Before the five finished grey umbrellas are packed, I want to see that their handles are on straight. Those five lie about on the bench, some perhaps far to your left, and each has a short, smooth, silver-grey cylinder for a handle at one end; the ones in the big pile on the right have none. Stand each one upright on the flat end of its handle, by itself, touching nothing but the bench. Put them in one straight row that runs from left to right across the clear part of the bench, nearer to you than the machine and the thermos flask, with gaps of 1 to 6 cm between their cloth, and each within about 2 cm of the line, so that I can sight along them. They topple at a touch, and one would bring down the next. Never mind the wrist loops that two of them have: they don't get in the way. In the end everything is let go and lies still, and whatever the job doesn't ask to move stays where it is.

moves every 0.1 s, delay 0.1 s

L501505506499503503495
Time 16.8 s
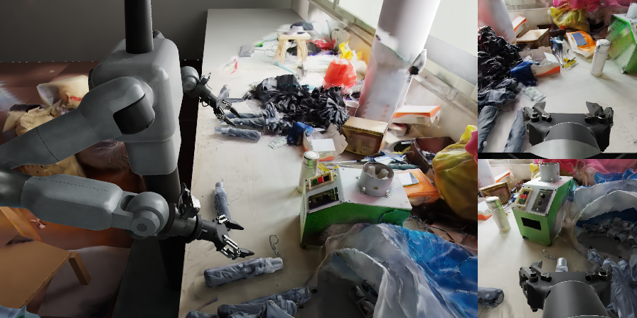C536 R507678390576560524529502404090e360606371 L500675555578560480476498403089e358630553

L503510513499506505495
L506515523499509508500
L506519526498511511500e529479567
L507519530498511512500e536469572
L504521529498512514500
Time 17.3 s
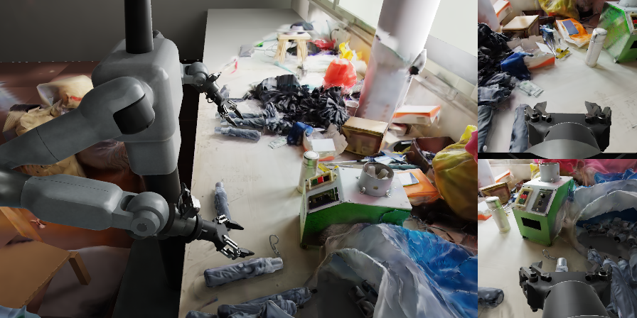C536 R507678390576560524529502404090e360606371 L502680561565568466462491408085e368625574

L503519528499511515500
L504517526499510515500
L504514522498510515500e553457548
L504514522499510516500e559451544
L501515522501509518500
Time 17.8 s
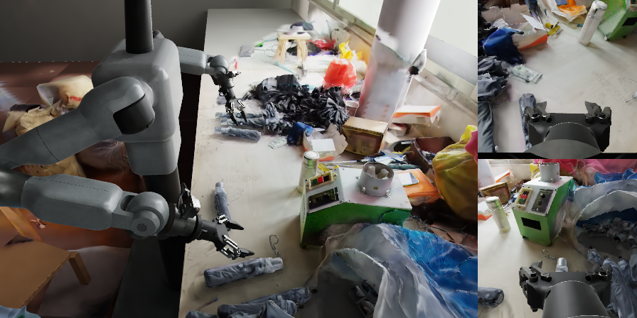C536 R507678390576560524529502404090e360606371 L505688572537580453448476418085e393608600

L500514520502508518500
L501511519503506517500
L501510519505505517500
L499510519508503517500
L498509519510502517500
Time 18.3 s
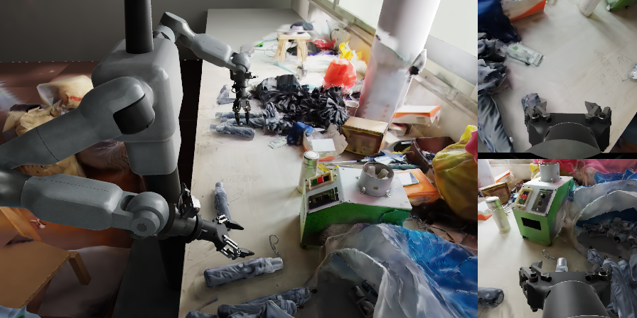C536 R507678390576560524529502404090e360606371 L505693580505589454448463423085e424587611

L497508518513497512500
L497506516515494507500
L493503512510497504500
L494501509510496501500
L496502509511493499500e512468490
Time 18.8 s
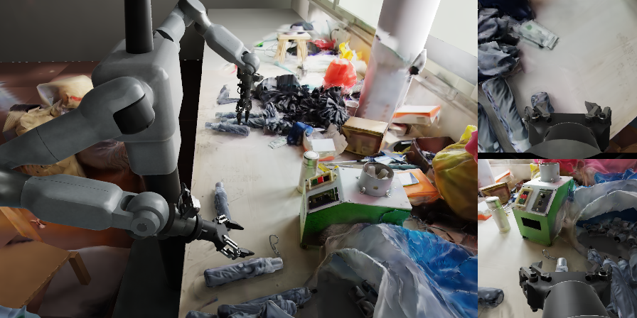C536 R507678390576560524529502404090e360606371 L505696588494596473458473413085e443569608

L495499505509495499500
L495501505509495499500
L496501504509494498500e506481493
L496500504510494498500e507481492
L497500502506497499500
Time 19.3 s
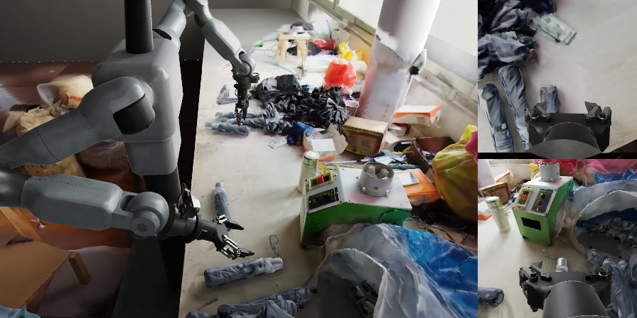C536 R507678390576560524529502404090e360606371 L504697591499600490469490406085e446558604

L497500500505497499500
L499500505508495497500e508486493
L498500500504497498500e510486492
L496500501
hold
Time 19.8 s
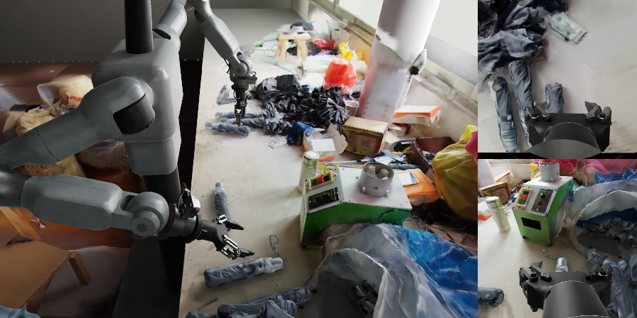C536 R507678390576560524529502404090e360606371 L503697592503600500474500403085e448553602

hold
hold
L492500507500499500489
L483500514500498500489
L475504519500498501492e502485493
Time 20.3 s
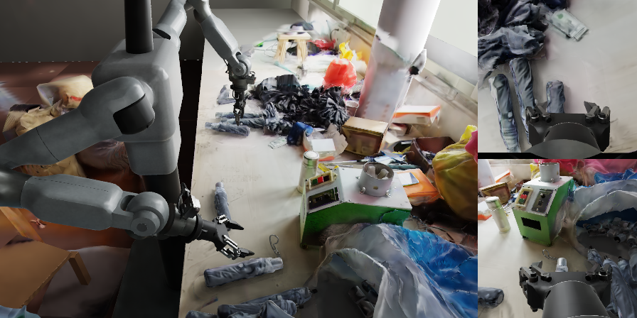C536 R507678390576560524529502404090e360606371 L501697594503600500475501403079e448552602

L472508520500498501500e509484490
L476507519
L484517512
L495523506e514512501
L495525504e518512500
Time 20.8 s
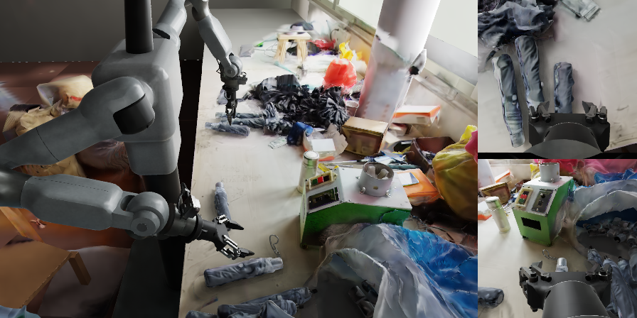C536 R507678390576560524529502404090e360606371 L491702602502600500477500403074e449550600

L497515505
L500512503
L501512501
L500512500e511507499
L501510501e512504497
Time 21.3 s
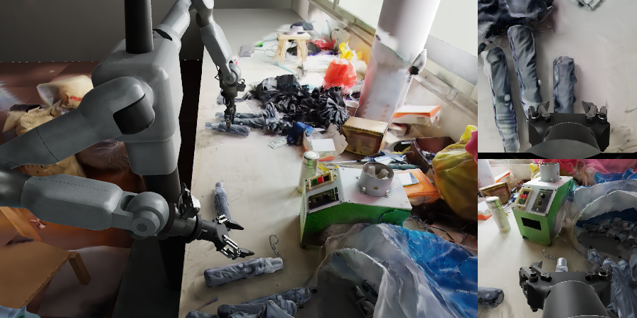C536 R507678390576560524529502404090e360606371 L490710602502600500477500403074e454555601

L501507502
L501505502
L502505501
L501506500
L501506500e506503499
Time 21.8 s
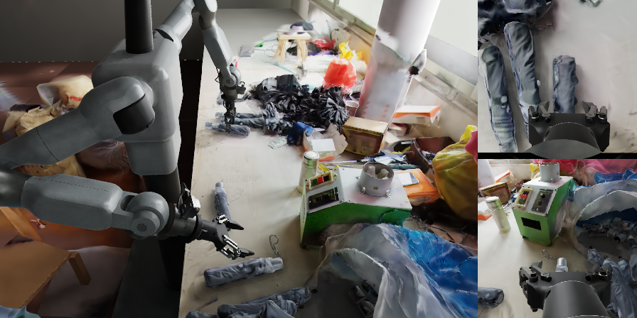C536 R507678390576560524529502404090e360606371 L490714603502600500477500403074e457557601

L501506501e507503498
L501503502500499500460
L502500501500499500460
L502499500500500500460
L501500500500500500460
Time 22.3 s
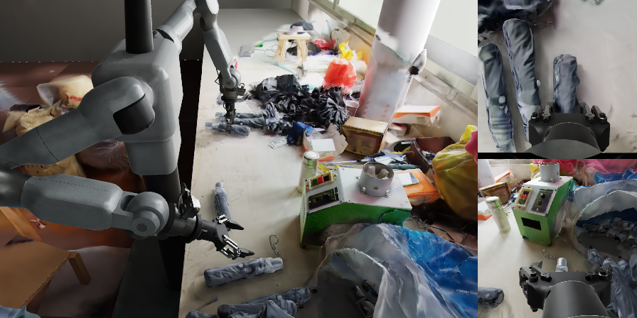C536 R507678390576560524529502404090e360606371 L490716603502600500478500402047e459559600

L501500500500500499460
L501500500500500499460
L501500500500500500460
hold
hold
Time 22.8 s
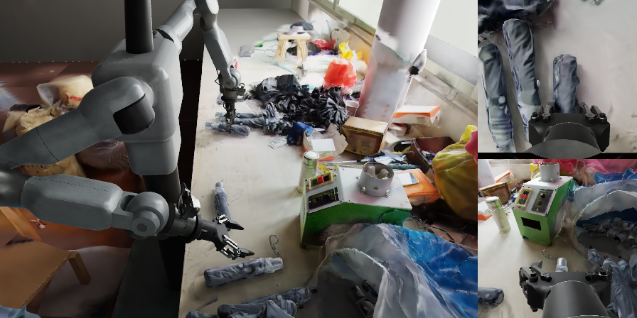C536 R507678390576560524529502404090e360606371 L490716603502600500478500402046e459558600

hold
hold
L499489500
L498479501
L504469488498501497490
L509464476496502493490
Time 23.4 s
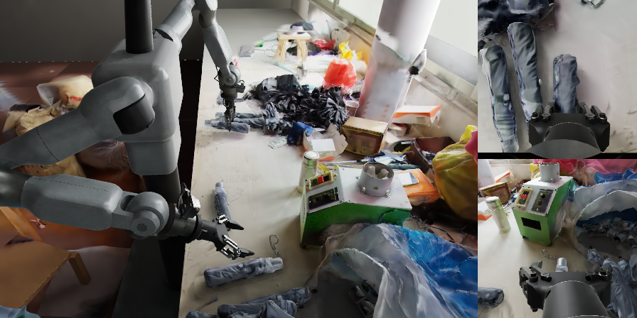C536 R507678390576560524529502404090e360606371 L490710603503600500478500402046e457554599

L511470467494502492490
L510478468494502492490
L510482467494502492490
L506488479496501495490
L507490478496501494490e486497502
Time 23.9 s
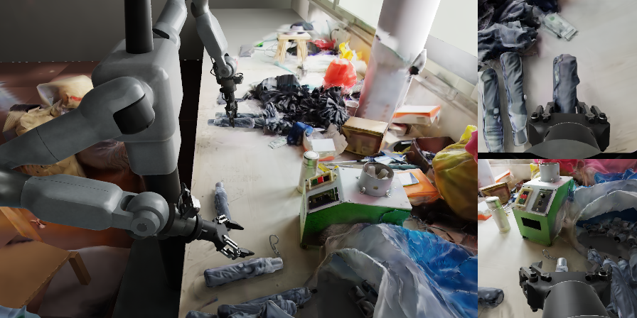C536 R507678390576560524529502404090e360606371 L495698588517598490475494403046e449544597

L511489473495501492490e483498503
L513487465494502490490
L507492478496502494490
L506493477496501495490
L511491471495501492490
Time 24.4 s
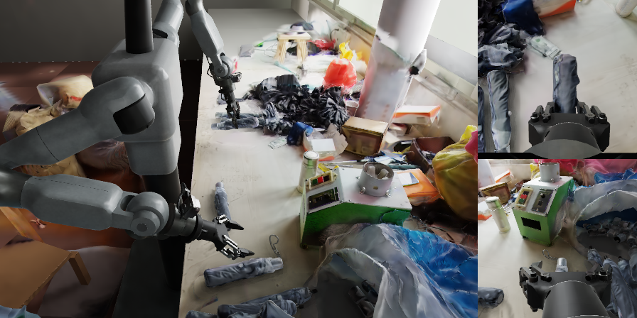C536 R507678390576560524529502404090e360606371 L500693576529594482471490405046e444543598

L513489464493502490490
L507494477495501494490
L508494478496501494490
L513491472495501492490
L513490464493502491490
